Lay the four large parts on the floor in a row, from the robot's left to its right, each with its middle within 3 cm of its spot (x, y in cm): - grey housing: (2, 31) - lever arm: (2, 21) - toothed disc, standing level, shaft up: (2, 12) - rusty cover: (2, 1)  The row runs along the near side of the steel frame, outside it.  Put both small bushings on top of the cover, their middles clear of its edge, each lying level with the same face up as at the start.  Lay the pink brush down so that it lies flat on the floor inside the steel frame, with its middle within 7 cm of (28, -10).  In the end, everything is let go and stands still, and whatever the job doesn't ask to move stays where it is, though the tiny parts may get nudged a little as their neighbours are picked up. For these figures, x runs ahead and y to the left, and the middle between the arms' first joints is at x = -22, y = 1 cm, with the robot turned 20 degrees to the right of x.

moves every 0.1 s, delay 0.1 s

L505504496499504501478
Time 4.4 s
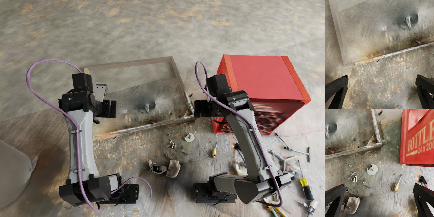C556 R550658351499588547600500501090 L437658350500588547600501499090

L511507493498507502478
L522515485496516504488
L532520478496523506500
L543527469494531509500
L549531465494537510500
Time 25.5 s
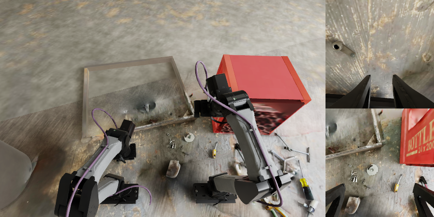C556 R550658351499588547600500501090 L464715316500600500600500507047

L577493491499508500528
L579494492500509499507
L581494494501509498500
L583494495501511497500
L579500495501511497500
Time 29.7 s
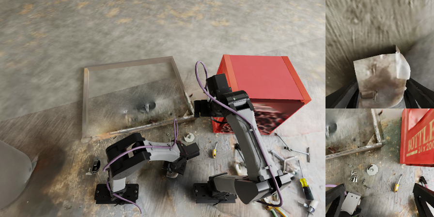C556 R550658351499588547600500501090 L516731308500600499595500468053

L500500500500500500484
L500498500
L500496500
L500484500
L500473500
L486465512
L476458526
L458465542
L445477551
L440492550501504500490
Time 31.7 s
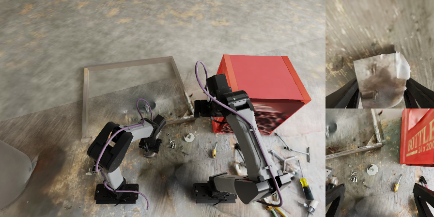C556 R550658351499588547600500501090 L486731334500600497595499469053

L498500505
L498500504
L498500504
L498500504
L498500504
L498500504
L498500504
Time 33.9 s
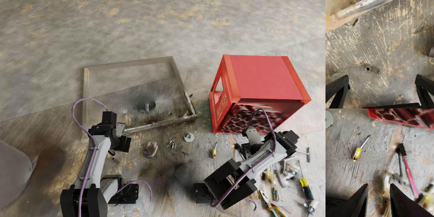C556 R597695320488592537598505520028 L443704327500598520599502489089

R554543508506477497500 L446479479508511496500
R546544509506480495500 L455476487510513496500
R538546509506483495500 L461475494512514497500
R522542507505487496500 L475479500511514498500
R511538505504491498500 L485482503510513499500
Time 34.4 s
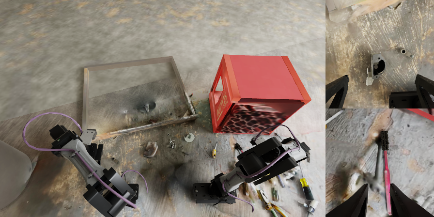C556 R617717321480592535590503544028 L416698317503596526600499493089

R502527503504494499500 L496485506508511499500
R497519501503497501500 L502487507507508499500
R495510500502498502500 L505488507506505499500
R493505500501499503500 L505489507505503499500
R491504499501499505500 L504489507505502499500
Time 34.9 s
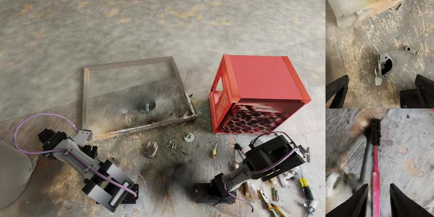C556 R620724322484592536588497548028 L414697317505596529599500485089

R489504498501499506500 L504489507505502499500
R488504498500500506500 L503490506504502499500
R488503498500500506500 L502494504
R489502498500500506500 L502497502
R491501499501500505500
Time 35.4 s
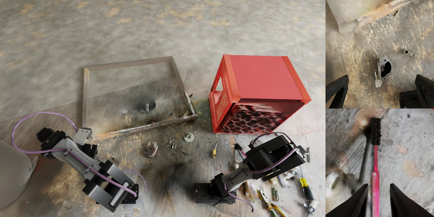C556 R620725322483592536588498548028 L415695319506594533599499484089

R493500499501500504500
R496499500
R498499500
hold
hold
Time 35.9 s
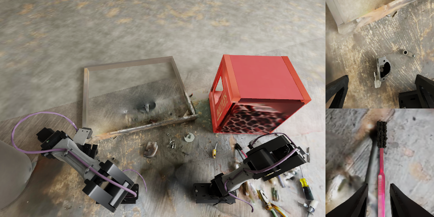C556 R617725322479591537588501548028 L415695319507594533599499484089

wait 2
R503504500
R505508499
R506512499
R507514500
R506514501
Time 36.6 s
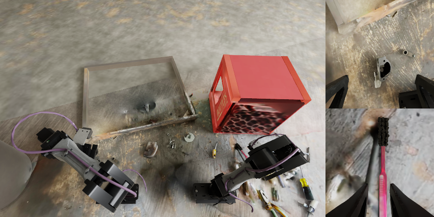C556 R618728321477590536588503548028 L415695319507594533599499484089

R505513501
R505511502
R505509502500500497500
R505506502
R504503501
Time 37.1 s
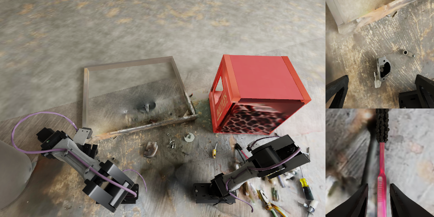C556 R618731321477590536588503548028 L415695319507594533599499484089

R503502501
R502502501
R502502501
R502502501
R502501500
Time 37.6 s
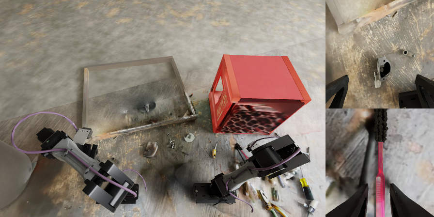C556 R619732321478590537588502548028 L415695319507594533599499484089

hold
hold
hold
hold
R500500499499500500472
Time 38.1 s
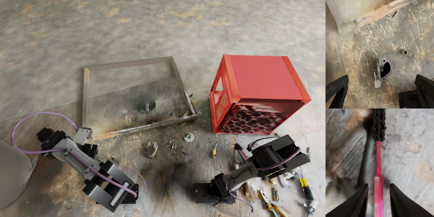C556 R619732321479591537588501548028 L415695319507594533599499484089

R500500499500500500472
R500500500500500500490
R500500500500500500491
R500500500500500500491
R500500500500500500491
R500499500
R500498500
R500497500
R500496500
R500489500
R500481500
R497464500
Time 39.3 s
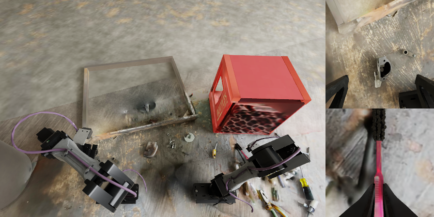C556 R618732321478591536588503548010 L415695319506594533599499484089

R496448502
R474444503
R449450503
R423468503
R412484501499501505491
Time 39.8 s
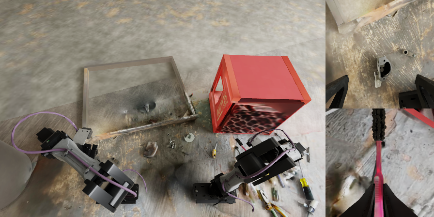C556 R607714322482591537587496550010 L415695319506594533599499484089

R412494504499503505491
R417497507499505504491
R421496513499506502491
R425497517499508502491
R429497524500511502491
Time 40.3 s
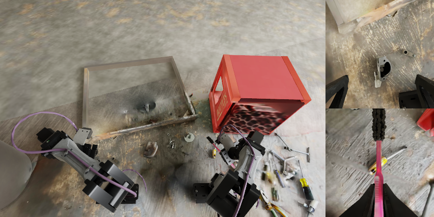C556 R569713325476591533581500559010 L415695319506594533599499484089

R433497531500515502491
R437495542502518501491
R439494551504519501491
R441488564508519501491
R438482575512517502491
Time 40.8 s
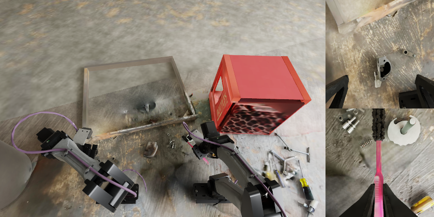C556 R540718332479595522581504558010 L415695319506594533599499484089

R436478581514514504491
R435480582513511505491
R438482582512509505491
R441483582510506504491
R444484582509504504491
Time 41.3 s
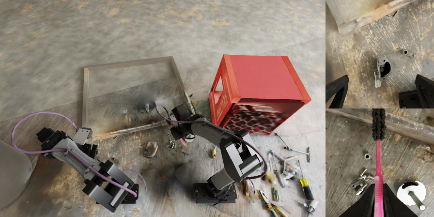C556 R519716356482594528586502550010 L415695319506594533599499484089

R447484582508503503491
R453487579506502502491
R456490577505501501491
R461502572504501500491
R466512567
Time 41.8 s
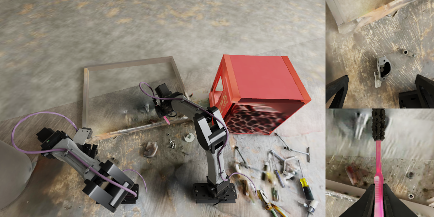C556 R496714391479591535588502548010 L415695319506594533599499484089

R478527549
R486535534
R495532518
R497523515503500500491
R496510516506500502491
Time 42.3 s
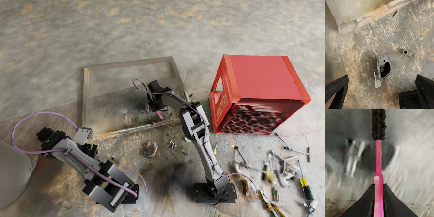C556 R490728401482594530588501548010 L415695319506594533599499484089

R496504517507500503491
R497505514506500502491
R499507512505500501491
R499506512504500501491
R499505511504500501491
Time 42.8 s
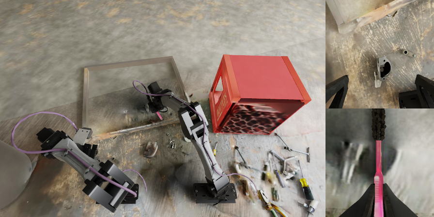C556 R490730402481593532588502548010 L415695319506594533599499484089

R500505510504500501491
R500505510504500501491
R500505510503500500491
R501504509
R501504509
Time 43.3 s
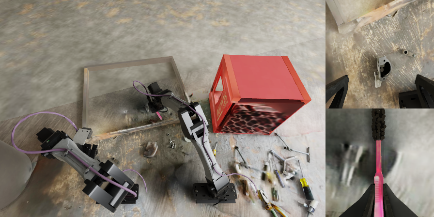C556 R489731403480592533588502548010 L415695319506594533599499484089

R501503508
R501503507
R501501505
R501501503
R501501502
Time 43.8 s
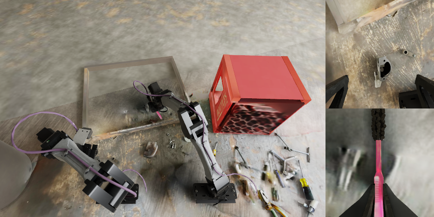C556 R489732404480592535588501548010 L415695319506594533599499484089

R501501502
R501501502
R501500502501500500517
R501499502501500500517
R501490501501500500514
R498482497
R503466489497499499500
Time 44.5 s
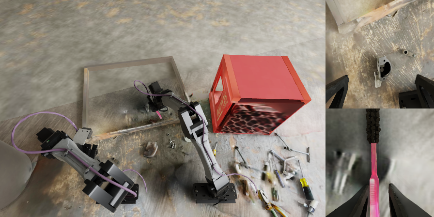C556 R490731406481591536588500548025 L415695319506594533599499484089

R508452484495498498500
R525447467492496497505
R540442452491495496505
R552442439490494496500
R554447435490494497500
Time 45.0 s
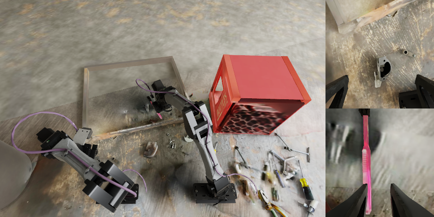C556 R503723395489596525587497550030 L415695319506594533599499484089

R552458433490493497500
R552467431488492496500
R552471430488492496500
R552471430488492497500
R550475431488492497500
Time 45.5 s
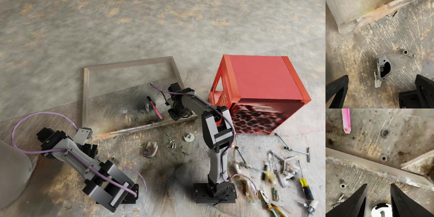C556 R527714372497599512584496554030 L415695319506594533599499484089

R547480434489492497500
R533495447490493498500
R521508459492494499500
R507511475495495501500
R501508485498497502500
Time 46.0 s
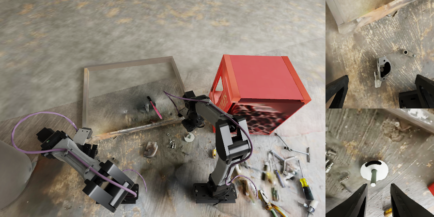C556 R541717355502600498580499560030 L415695319506594533599499484089

R497499493501498503500
R496495494501499503500
R497494492
R497493490
R498493490
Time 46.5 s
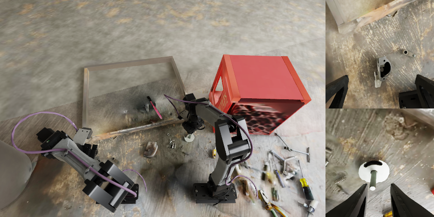C556 R541718356501600500579499561030 L415695319506594533599499484089

R498493489
R497492490
R498492493
R497493495
R498497497
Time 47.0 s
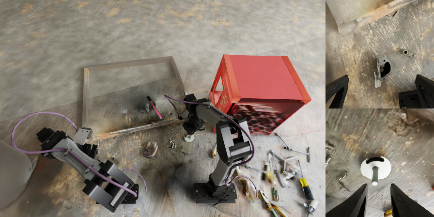C556 R541716354500600500579500561030 L415695319506594533599499484089

R498500498
hold
hold
hold
R500506498
R500512496
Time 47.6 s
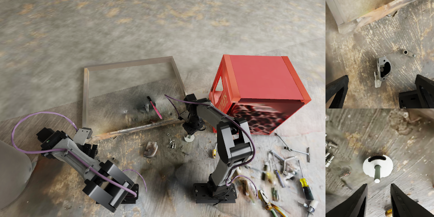C556 R541716354500600499579501561030 L415695319506594533599499484089

R500517496
R498518500
R497518505
R496518506
R496517506
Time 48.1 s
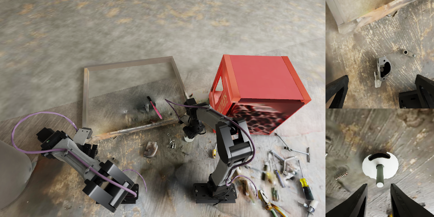C556 R542722351500600498579501561030 L415695319506594533599499484089

R497517505
R497514504
R497510503
R497508503
R498507502
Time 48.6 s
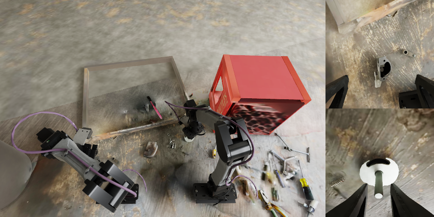C556 R541724352500600500579500561030 L415695319506594533599499484089

R498507501
R498507501
R498506501
R498504501
hold
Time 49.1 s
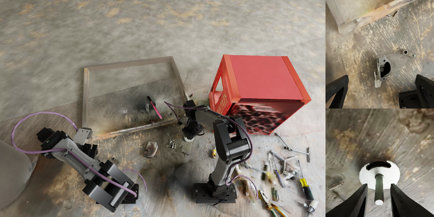C556 R541726352500600499579501561030 L415695319506594533599499484089

hold
hold
hold
hold
R500500500500500500470
R500499500500500500470
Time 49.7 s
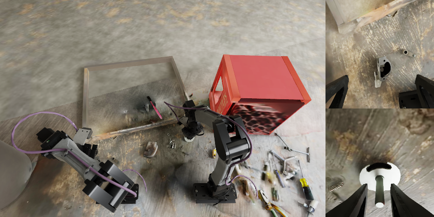C556 R541726352500600499580501561012 L415695319506594533599499484089

R501499500500500500488
R500500499499500500493
R500500499499500500493
R500500499500500500493
R500498499
R500497499
R500490499
R500483499
R494468497
R487454498
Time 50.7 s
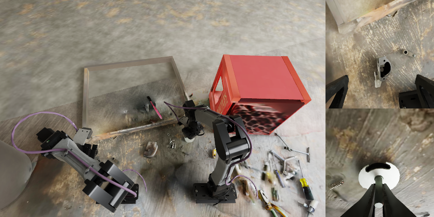C556 R541725351501600497580501560008 L415695319506594533599499484089

R463453492
R444460484
R430475475
R427485472500504500493
R428492475500507500493
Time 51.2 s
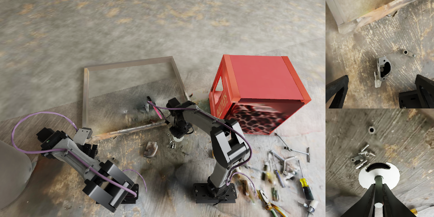C556 R517713345500600500575500566008 L415695319506594533599499484089

R428497477499508499493
R427497478500508499493
R425495479501508500493
R425494478501507500493
R426495478501507500493
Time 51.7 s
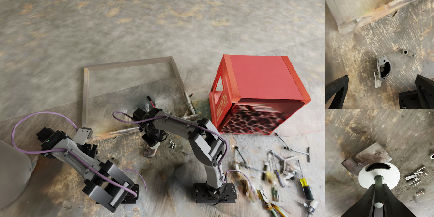C556 R484713334500600499576501565008 L415695319506594533599499484089

R433503479500507500493
R441511480500507499493
R462520487500506498493
R476525493500505498493
R491522499501504499493
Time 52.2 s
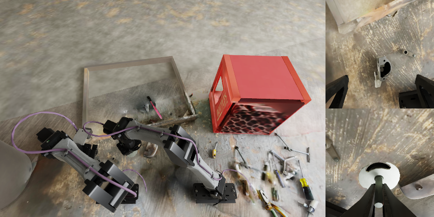C556 R461720325501600498577501563008 L415695319506594533599499484089

R494517504502503501493
R494510507503503503493
R496509506502502502493
R497507506
R498507505
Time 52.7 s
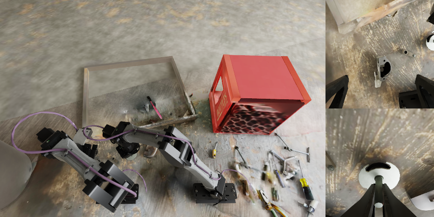C556 R460724325501600498579501561008 L415695319506594533599499484089

R499506505
R500505505
R500504504
R500503504
R500503504
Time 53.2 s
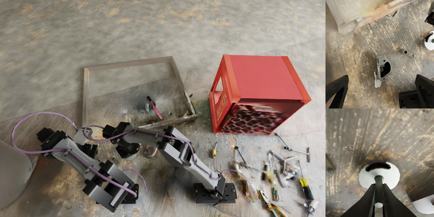C556 R459725326500600498579501561008 L415695319506594533599499484089

R500502504
R501502504
R501501503
R501501502
R501500502
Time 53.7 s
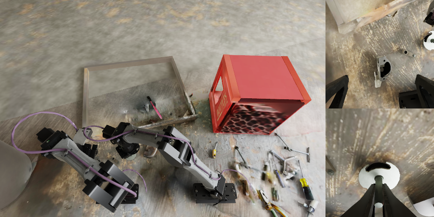C556 R459726326500600498579501561008 L415695319506594533599499484089

hold
hold
hold
hold
R501499500500500500519
R500498500500500500519
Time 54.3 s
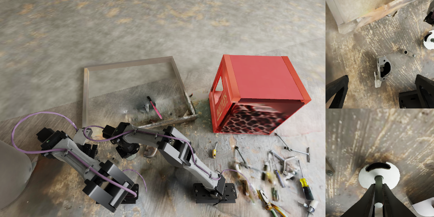C556 R459726326500600499579501561011 L415695319506594533599499484089

R500492500500500500515
R500485500
R500468500
R499452501
R504441505500501500500
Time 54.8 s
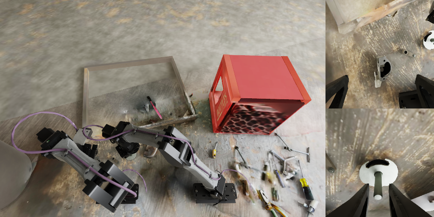C556 R459721326500600499579501561026 L415695319506594533599499484089

R513438508499503499500
R536453525496506497500
R556470539494509495500
R568484550493510495500
R569488552493509498500
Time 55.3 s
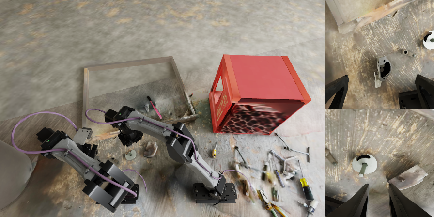C556 R471709340505600495586498551026 L415695319506594533599499484089

R562489548494507500500
R557489546494506502500
R554489546494505502500
R555491546494505501500
R555495548495505501500
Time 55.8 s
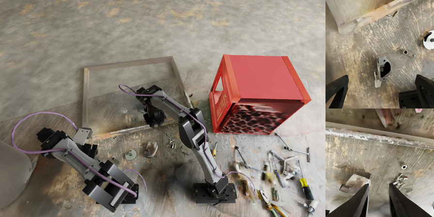C556 R497709364505599489593499536026 L415695319506594533599499484089

R556503547494505500500
R553511542495505500500
R550515539496505500500
R534520524496502499500
R519525514495500499500
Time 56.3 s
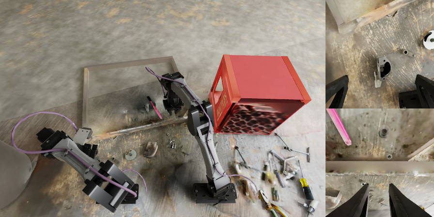C556 R518713383503599485597500523026 L415695319506594533599499484089

R506521502495498499500
R497515498495497500500
R496504498497497501500
R496498499499498502500
R497496497
